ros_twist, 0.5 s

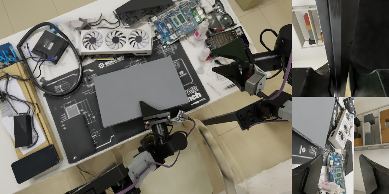R 219 -228 221, 32 91 -27, 56 5 83, 68. L 213 27 63, 97 -20 -17, -17 3 -99, 21. Camera 106 67 812, 17 -8 -98, -42 -91 0

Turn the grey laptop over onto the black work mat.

right_twist: {linear: {x: 0.000, y: 0.000, z: 0.000}, angular: {x: 0.00, y: 0.00, z: 0.00}}
right_gripper: {position: 0.070}
left_twist: {linear: {x: 0.000, y: -0.001, z: 0.000}, angular: {x: 0.00, y: -0.01, z: -0.01}}
left_gripper: {position: 0.000}
